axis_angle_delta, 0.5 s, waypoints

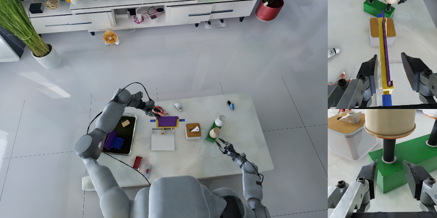R 405 -407 91, 80 46 -38, 50 -87 0, 36. L 558 33 328, -16 -70 -69, -98 5 17, 31. Camera 69 29 1474, 42 -2 -91, -7 -100 -1

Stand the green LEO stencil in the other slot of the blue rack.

right gripper: 3.6
left position: -0.9 -4.6 -4.1; rotation: -0.69 0.52 0.50 1.0; gripper: 3.0
